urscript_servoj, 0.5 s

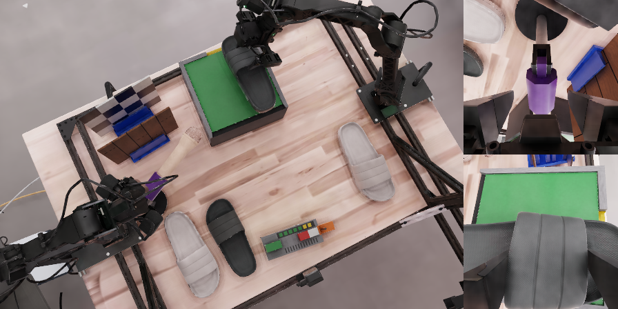R joints -45 109 102 -62 -27 -37, 250 -94 216, -10 54 -83, 99 -1 -12, 69. L joints -2 31 41 -73 -13 -24, 33 328 172, 21 -45 -87, 91 42 0, 65. Camera -164 170 1386, 16 -9 -98, -45 -89 1
servoj([-0.7780, 1.8981, 1.7781, -1.0787, -0.4670, -0.6471]) # right
rq_move(36) # right
servoj([-0.0360, 0.5368, 0.7145, -1.2775, -0.2214, -0.4149]) # left
rq_move(47) # left

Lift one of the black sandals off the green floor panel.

servoj([-1.0164, 1.6175, 1.4105, -1.1369, -0.4936, -0.8920]) # right
rq_move(71) # right
rq_move(43) # left
